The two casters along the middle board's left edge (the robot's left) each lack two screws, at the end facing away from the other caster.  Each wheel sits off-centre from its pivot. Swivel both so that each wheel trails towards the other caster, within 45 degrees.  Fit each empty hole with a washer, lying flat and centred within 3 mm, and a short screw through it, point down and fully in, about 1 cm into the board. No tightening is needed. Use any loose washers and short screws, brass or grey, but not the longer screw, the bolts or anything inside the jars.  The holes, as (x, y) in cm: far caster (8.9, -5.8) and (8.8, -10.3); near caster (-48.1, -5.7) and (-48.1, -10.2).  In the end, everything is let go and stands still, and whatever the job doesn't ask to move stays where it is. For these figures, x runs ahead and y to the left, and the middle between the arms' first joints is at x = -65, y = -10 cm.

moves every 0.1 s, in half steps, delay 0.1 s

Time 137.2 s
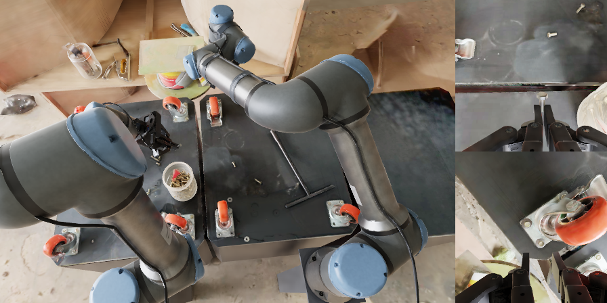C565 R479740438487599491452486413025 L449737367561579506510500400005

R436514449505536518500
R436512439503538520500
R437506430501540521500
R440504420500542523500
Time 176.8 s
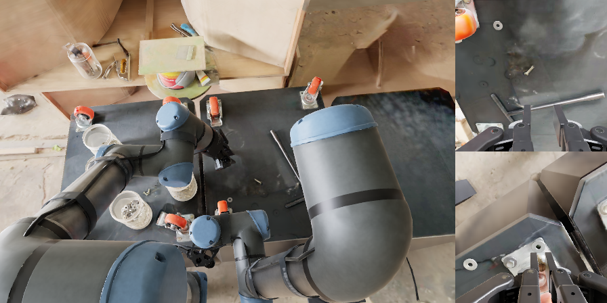C565 R486757294505599515409499542009 L499717346545589504491500600024

hold
R501508502500500504491
R500516504502500510491
R502524506502500510491
R501524504503500507491
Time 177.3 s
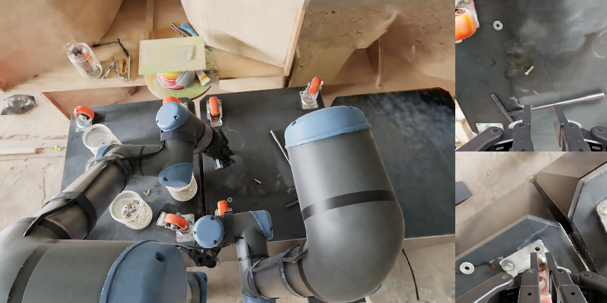C565 R486759294501599515409494542009 L499717346545589504491500600024

R501520502
R501516502
R501510502
R501508502
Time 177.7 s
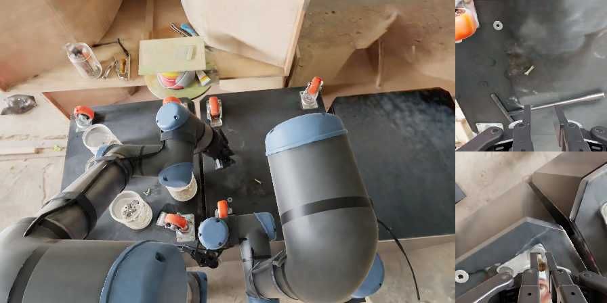C565 R486762294499599516409493542009 L499717346545589504491500600024

hold
hold
hold
hold
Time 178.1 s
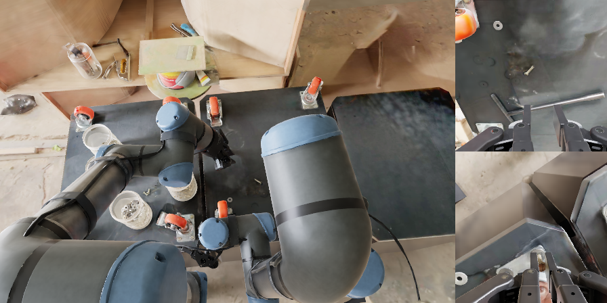C565 R486762295499599516409493542009 L499717346545589504491500600024

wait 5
R500502500
R500504500
R500506500
R500506500
R500506500
R500504500
